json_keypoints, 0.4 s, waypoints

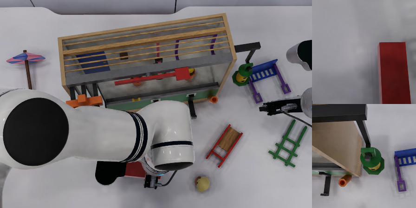R 372 -245 144, 25 24 -94, 24 -96 -18, 12. L 249 18 86, 1 10 -99, 99 -13 -1, 38. Camera 156 4 868, 30 0 -96, -1 -100 0
{"right": {"points": [341.8, -273.1, 256.9, 368.0, -229.4, 147.1, 375.6, -260.2, 141.4]}, "left": {"points": [247.8, 5.8, 204.9, 277.2, 14.8, 85.4, 220.1, 22.0, 85.7]}}

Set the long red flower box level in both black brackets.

{"right": {"points": [342.4, -272.2, 257.4, 368.5, -229.4, 147.3, 375.7, -258.8, 141.9]}, "left": {"points": [247.7, 66.6, 243.3, 270.2, 44.1, 125.4, 224.5, 46.4, 125.1]}}
